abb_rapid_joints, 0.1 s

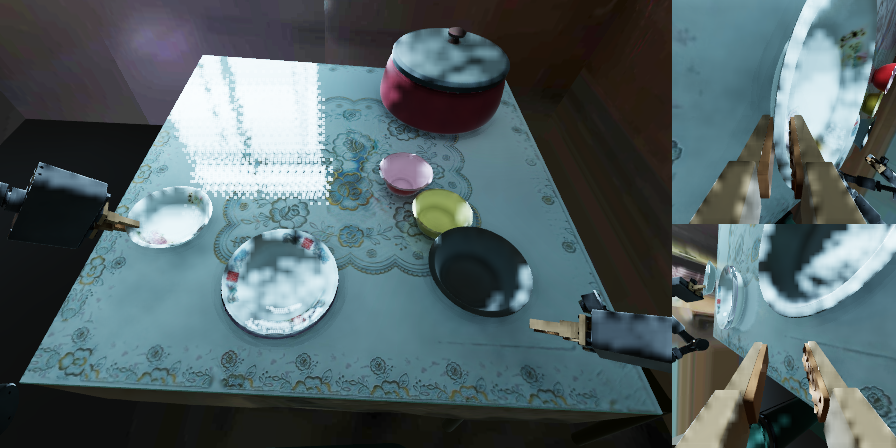R joints 130 -90 99 140 56 -117 -137, 371 -314 102, 39 72 -58, 7 -65 -76, 20. L joints -137 -75 92 -108 -60 104 -48, 587 357 66, 19 -67 -72, 25 -67 70, 7. Base. Head -2 54. Camera 234 -3 557, 58 -3 -81, -3 -100 2
T_ROB_R: MoveAbsJ [130.4,-90.4,98.6,140.2,55.7,-117.3,-136.7], vmax, fine, tool0;
T_ROB_R: g_MoveTo 19.6;
T_ROB_L: MoveAbsJ [-136.6,-74.9,91.9,-108.2,-60.3,104.4,-47.6], vmax, fine, tool0;
T_ROB_L: g_MoveTo 6.8;
Set_base [0.0,0.0,0.0];
Set_head [-2.0,54.4];

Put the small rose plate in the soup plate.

T_ROB_R: g_MoveTo 19.3;
T_ROB_L: MoveAbsJ [-139.7,-76.2,95.4,-108.6,-62.8,106.8,-48.0], vmax, fine, tool0;
T_ROB_L: g_MoveTo 0.0;
Set_head [-2.0,54.3];
